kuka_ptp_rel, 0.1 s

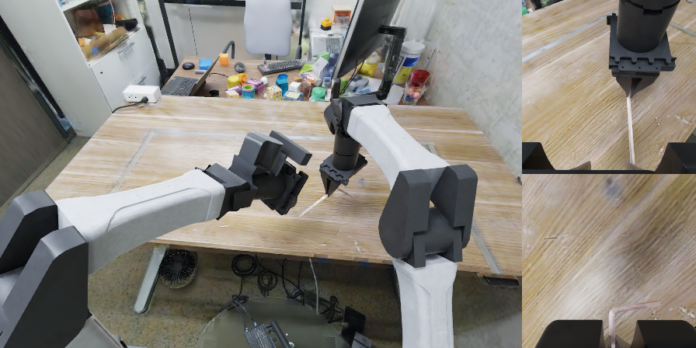R joints 13 132 127 -79 8 58, 434 -136 86, 12 -11 -99, -72 -70 -1, 3. L joints -35 96 69 -10 7 6, 372 -26 126, 58 -55 -60, -69 -72 0, 37. Camera -21 -6 624, 69 7 -72, 9 -100 -1

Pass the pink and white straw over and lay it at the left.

R: PTP_REL {A1 0.33, A2 0.37, A3 0.69, A4 -0.39, A5 -0.01, A6 0.47}
R: GRIP(1.2)
L: PTP_REL {A1 -0.16, A2 0.33, A3 0.07, A4 0.43, A5 0.25, A6 0.25}
L: GRIP(36.6)
